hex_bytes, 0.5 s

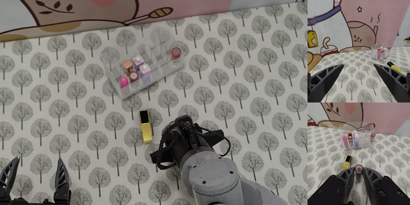R 47 860 265, -23 71 67, 95 0 32, 20. L -229 817 181, 2 24 97, 100 2 -3, 79. Camera 952, 0 93 36, 100 0 0

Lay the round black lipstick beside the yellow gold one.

7748019327EC7E281BC97800800800800800800000
